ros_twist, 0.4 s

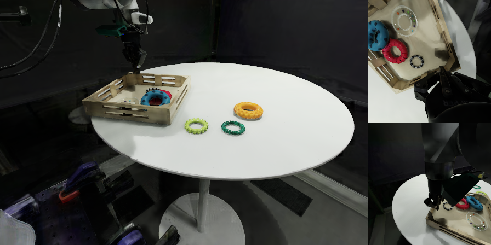R 519 390 72, 1 -1 -100, -15 99 -1, 1. Camera 167 -317 291, 55 64 -53, 75 -66 -2

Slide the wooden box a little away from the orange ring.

twist: {linear: {x: -0.006, y: -0.018, z: 0.124}, angular: {x: 0.00, y: 0.00, z: 0.01}}
gripper: {position: 0.044}
